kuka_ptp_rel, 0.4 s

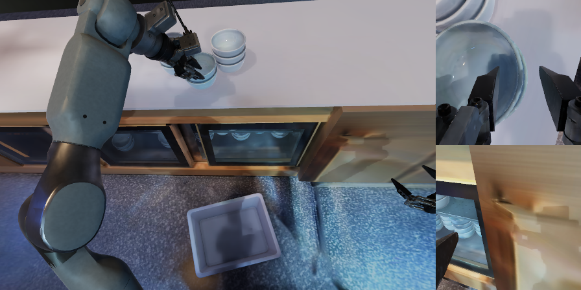R joints -118 34 109 114 69 -34 -40, 419 -450 678, 89 38 -25, 39 -92 0, 101. L joints 100 75 -58 -40 -85 21 81, 661 138 847, 37 -41 -83, -92 -29 -26, 33. Camera 151 15 1329, 48 11 -87, 5 -99 -9

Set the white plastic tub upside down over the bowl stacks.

L: PTP_REL {A1 -9.11, A2 -8.81, A3 0.05, A4 -17.27, A5 0.29, A6 0.43, A7 -6.29}
L: GRIP(33.6)
